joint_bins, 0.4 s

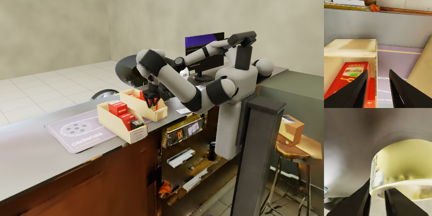R joints 45 163 71 -105 3 -16 -50, 546 -123 65, 41 -12 -90, 27 96 0, 19. L joints 36 147 71 -120 13 -37 -56, 418 107 101, 13 -1 -99, -3 100 -1, 35. Camera -430 939 615, 62 -67 -41, -73 -68 0

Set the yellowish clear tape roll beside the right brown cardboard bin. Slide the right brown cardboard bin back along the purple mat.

138 138 129 131 125 138 131 0 107 79 120 106 116 108 115 155
